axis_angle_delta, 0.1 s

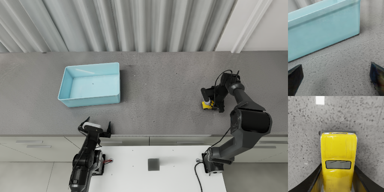R 273 -333 18, -2 0 -100, 100 4 -2, 41. L 167 276 38, 95 -7 -30, -16 -95 -27, 100. Camera -169 30 781, 55 2 -83, 0 -100 -2

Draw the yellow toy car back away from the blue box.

right position: -0.1 0.4 1.5; rotation: -0.07 -0.97 0.23 3.2; gripper: 0.0
